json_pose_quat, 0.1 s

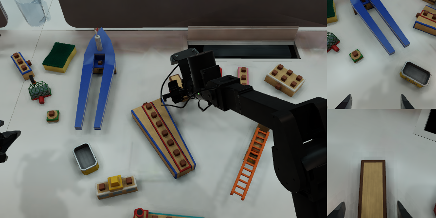R 558 -49 35, 64 30 -71, 43 -90 1, 52. L 306 322 188, 67 -37 -64, -48 -88 1, 47. Camera -3 -8 719, 57 2 -82, 3 -100 0
{"right": {"position": [0.558, -0.049, 0.035], "rotation": [0.081, -0.901, -0.205, -0.374], "gripper": 0.052}, "left": {"position": [0.306, 0.322, 0.188], "rotation": [0.110, 0.879, -0.221, 0.408], "gripper": 0.047}}

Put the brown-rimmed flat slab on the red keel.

{"right": {"position": [0.565, -0.047, 0.027], "rotation": [0.079, -0.900, -0.206, -0.375]}}
